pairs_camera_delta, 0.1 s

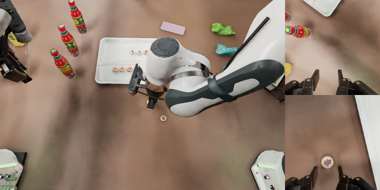R 48 26 726, -1 42 91, 28 -87 41, 43. L -343 -62 476, -2 41 91, 59 74 -32, 41. Camera 700, 2 -41 -91

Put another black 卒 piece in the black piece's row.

R: position x=-13 y=-1 z=+2 rotation rx=+0.9 ry=-1.3 rz=-1.5 grip=-1 | L: position x=+0 y=+0 z=+0 rotation rx=+0.1 ry=+0.0 rz=+0.0 grip=+1
